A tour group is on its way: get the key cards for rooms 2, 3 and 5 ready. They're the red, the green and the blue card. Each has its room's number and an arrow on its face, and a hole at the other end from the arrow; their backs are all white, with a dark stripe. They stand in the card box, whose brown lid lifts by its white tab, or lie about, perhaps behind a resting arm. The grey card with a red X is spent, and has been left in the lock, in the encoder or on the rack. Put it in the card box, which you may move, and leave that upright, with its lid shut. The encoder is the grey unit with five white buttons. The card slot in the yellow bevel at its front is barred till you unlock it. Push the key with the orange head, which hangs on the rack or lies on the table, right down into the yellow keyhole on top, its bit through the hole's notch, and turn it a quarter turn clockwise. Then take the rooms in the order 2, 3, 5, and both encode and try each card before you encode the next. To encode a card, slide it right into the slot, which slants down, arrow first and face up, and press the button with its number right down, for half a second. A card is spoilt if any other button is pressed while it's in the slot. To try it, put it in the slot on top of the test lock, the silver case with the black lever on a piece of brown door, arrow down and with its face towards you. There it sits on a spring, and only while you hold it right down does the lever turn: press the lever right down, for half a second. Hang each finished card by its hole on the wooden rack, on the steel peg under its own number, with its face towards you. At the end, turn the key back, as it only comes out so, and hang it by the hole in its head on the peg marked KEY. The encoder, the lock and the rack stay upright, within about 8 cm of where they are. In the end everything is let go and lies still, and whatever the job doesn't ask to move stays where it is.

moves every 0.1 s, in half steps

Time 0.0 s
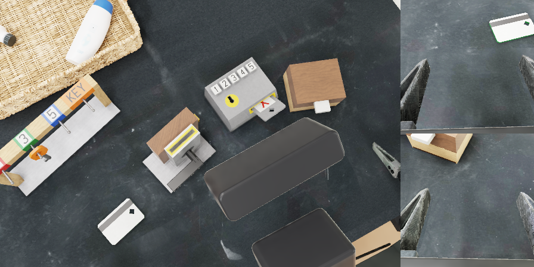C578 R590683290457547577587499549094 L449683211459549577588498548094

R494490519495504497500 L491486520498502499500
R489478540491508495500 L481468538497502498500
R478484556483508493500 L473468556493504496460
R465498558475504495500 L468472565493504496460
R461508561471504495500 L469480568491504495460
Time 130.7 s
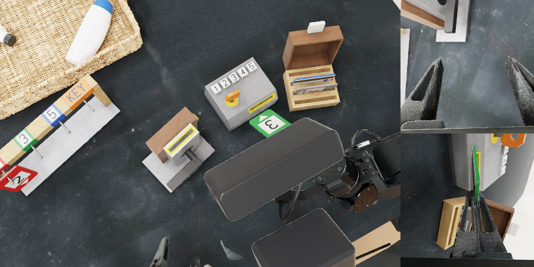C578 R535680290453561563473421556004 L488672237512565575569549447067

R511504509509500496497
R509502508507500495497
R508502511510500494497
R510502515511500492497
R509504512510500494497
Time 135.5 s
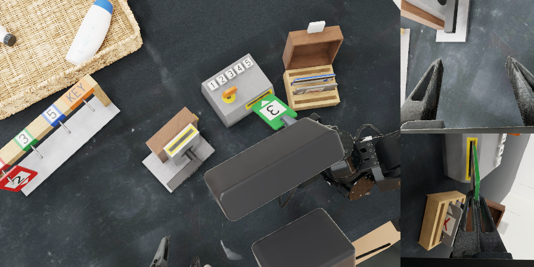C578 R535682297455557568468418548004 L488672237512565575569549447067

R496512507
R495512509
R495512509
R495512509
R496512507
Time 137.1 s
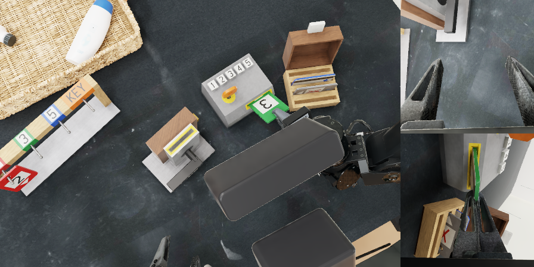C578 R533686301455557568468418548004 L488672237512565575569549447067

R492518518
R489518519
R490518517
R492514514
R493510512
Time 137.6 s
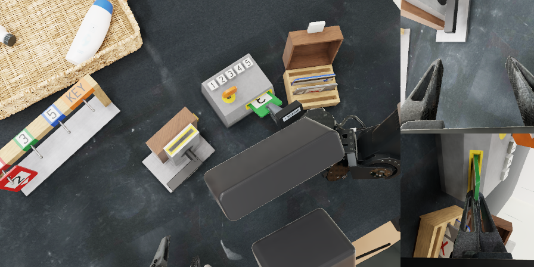C578 R530689305455558568468418548004 L488672237512565575569549447067

R491508511500502500496
R490508510
R492506507500500500496
R494504506
R494504506
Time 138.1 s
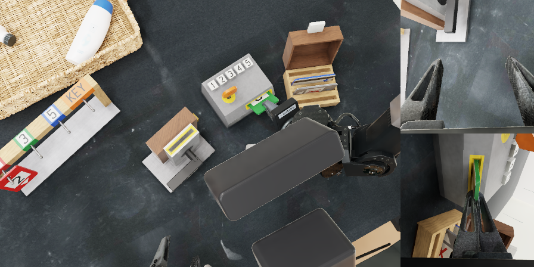C578 R529691307456558569467418548004 L488672237512565575569549447067

R495504504
R497504505
R498504503
R498504503
R499504502
R499504502
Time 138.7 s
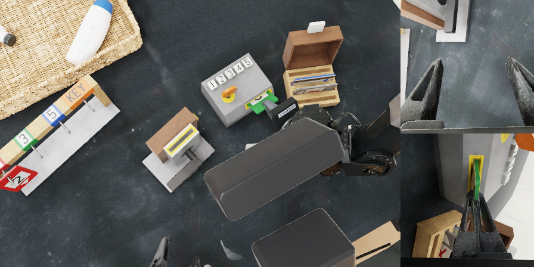C578 R529691307455557569468418548004 L488672237512565575569549447067

R499504502
hold
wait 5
R499502502500500500514
R499504502500500500509
R499502502500500500505
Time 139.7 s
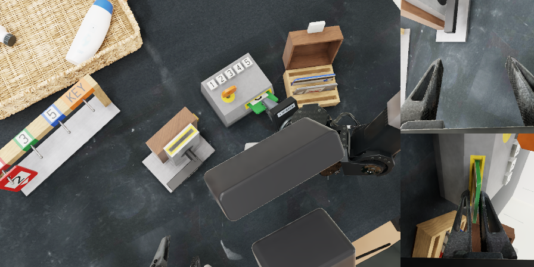C578 R528691307456557569468418548013 L488672237512565575569549447067

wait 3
R503494495
R507490488
R515480477
R520472468
R513474477496500500500
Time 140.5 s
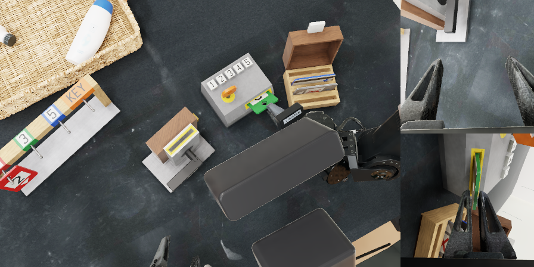C578 R531688303456558569467419548012 L488672237512565575569549447067

R501478489491500500500
R494470499488502500487
R491462500487504499487
R480460512483504497500
R468462524481502496500
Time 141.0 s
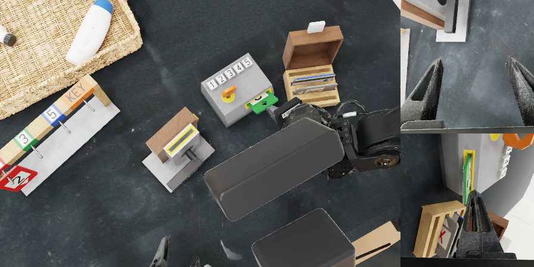C578 R529683302460568561464427558000 L488672237512565575569549447067

R458474543477502496500
R454488554473504494500
R467498543482504492500
R467502546479504493500
R468504549474502493500
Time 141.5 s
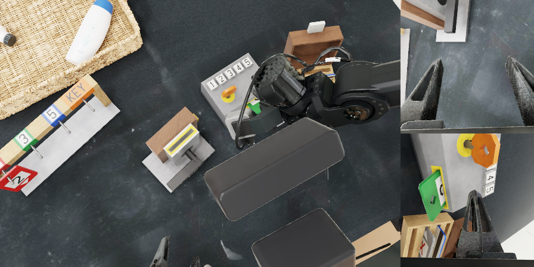C578 R520680313463582545461443572000 L488672237512565575569549447067

R475498545482504495500
R477500533481502496500
R478502527477500496500
R477500528480500495500
R486502517490500497500
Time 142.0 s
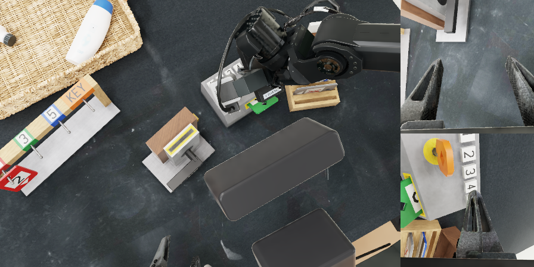C578 R515678320465589530460457581000 L488672237512565575569549447067

R487510511494500499500
R489514508493500501500
R488514509494500499500
R490514506494500499500
R488514505496500500500
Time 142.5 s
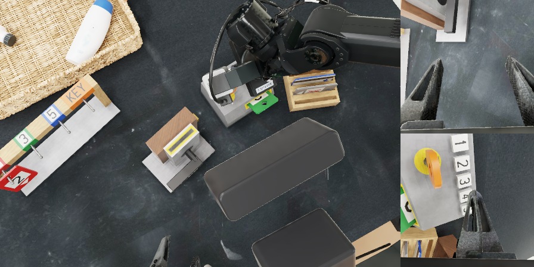C578 R512680322464590526460461583000 L488672237512565575569549447067

R489514508496498500500
R490514506494498499500
R495510504
R499506502
hold
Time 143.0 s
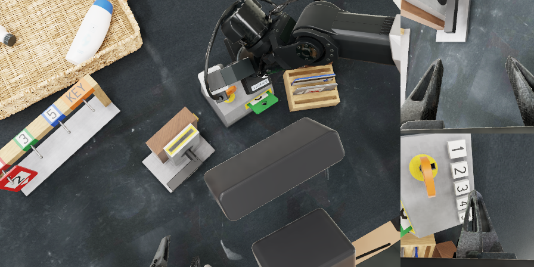C578 R510682323464591523459463584000 L488672237512565575569549447067

hold
hold
R505516498
R509528496497500496500
R513530493497500494500
R506518497
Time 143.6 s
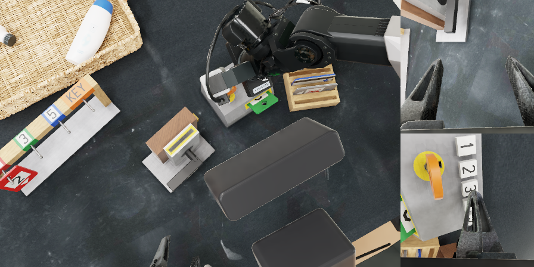C578 R512686322466592522459465584000 L488672237512565575569549447067

R500516500
R496516503501500503500
R497514501
R498514499
R496514503501500503500
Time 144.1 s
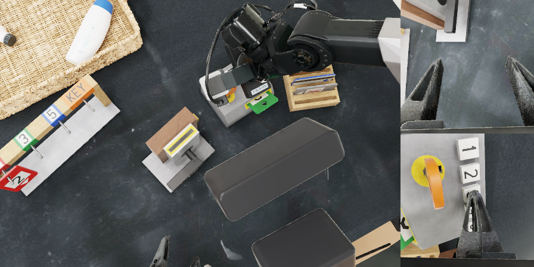C578 R511688323465591522459464584000 L488672237512565575569549447067

R496514503
R501514498
R503516499
R504514497
R504512497
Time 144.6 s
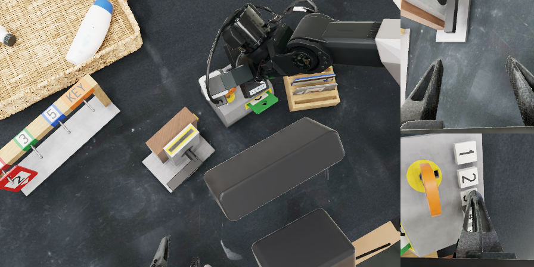C578 R510689323463590523460462584000 L488672237512565575569549447067

R504512497
R504512497
R504512497
R504512497
R503512499
R501510498
R502510497
R502510497
R501510498
R501510498
R502510497
R502510497
R501510498
R501510498
R502510497
R502496497
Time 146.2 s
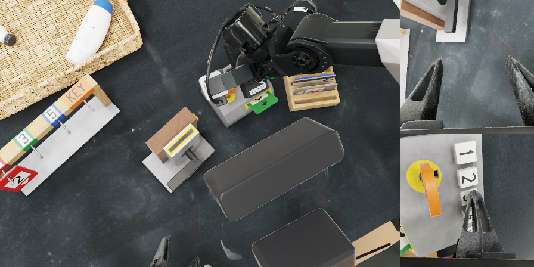C578 R510689323463590523460462584000 L488672237512565575569549447067

R501486498
R501468498
R501452498
R512442491508502502500
R520436481516504504500
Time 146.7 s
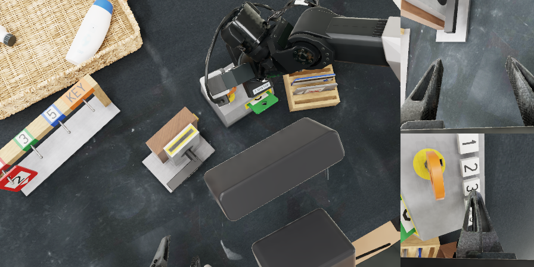C578 R513686322469592524458464583000 L488672237512565575569549447067

R535440467527502506524
R541448459534502510524
R540466445536498513517
R533478441536496518500
R536480435533496519500
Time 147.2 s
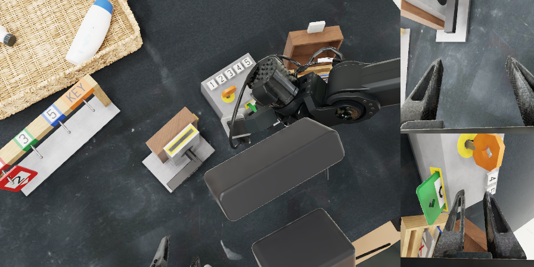C578 R522682310466579550460439569023 L488672237512565575569549447067

R538480441530498519500
R524478461518498517500
R521486471515498515500
R518488476516498516500
R516494475511498513500
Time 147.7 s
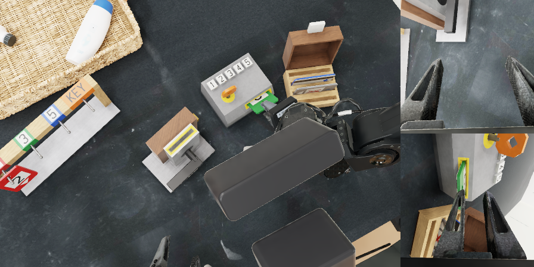C578 R528683301458567562464425556023 L488672237512565575569549447067

R508500486510498510500
R501504494510498510500
R500508496509500508500
R500506496506500506500
R495504497504500505500
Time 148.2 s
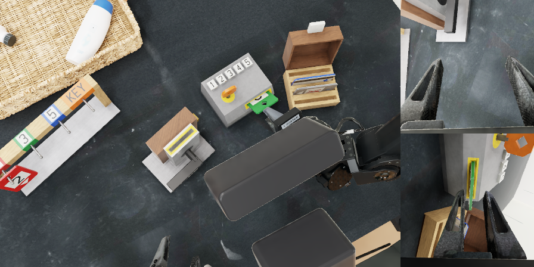C578 R529686299455560566467420550023 L488672237512565575569549447067

R492502502506500506500
R493504505506502506500
R494504503504502505500
R496498503
R496492503
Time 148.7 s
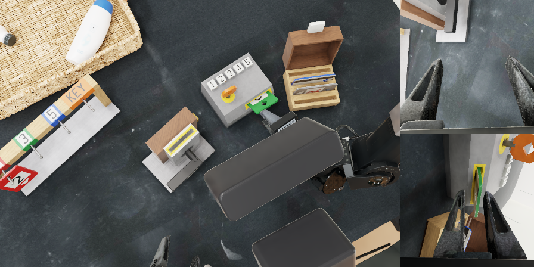C578 R528688299455558568467418547023 L488672237512565575569549447067

R498486503
R497486505
R497486505
R496484503499502506500
R496488503
R498490503
R499494502
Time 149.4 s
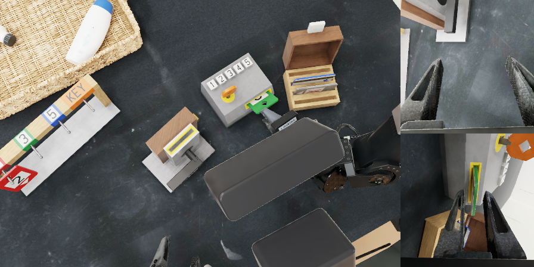C578 R528687300454557568468418547023 L488672237512565575569549447067

hold
hold
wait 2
R493508512501502498500
R488516525502504497500
R484522525500500496500
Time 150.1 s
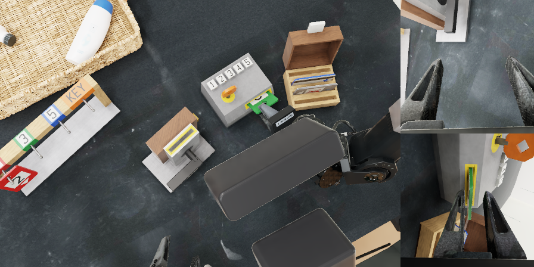C578 R526688303455557569469418548023 L488672237512565575569549447067

R481524517499496497500
R488516509
R495510504
R499504502500498500476
R499502502500500500476
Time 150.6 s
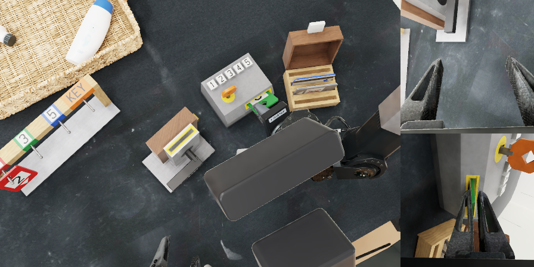C578 R524690304454557568468418547007 L488672237512565575569549447067

R502502501500500500489
hold
hold
hold
R501490494
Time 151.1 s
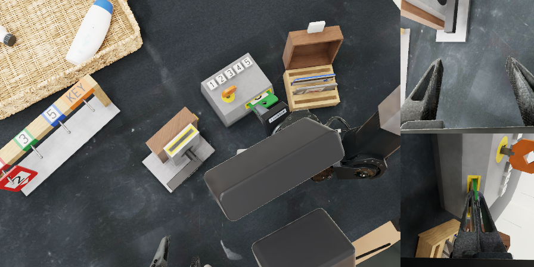C578 R524691304454557568468418547004 L488672237512565575569549447067

R502482488500500504497
R509476480
R512472475500498504497
R513470473
R515470474
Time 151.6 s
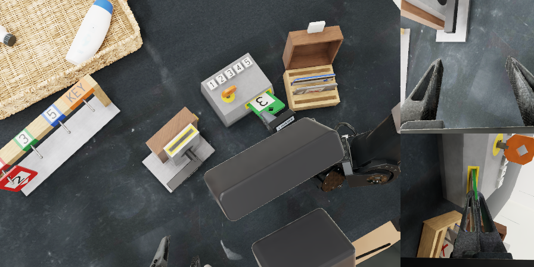C578 R527687299454557568467418547004 L488672237512565575569549447067

R515470474
R513470473
R512476479
R510482487
R510486490499500502497
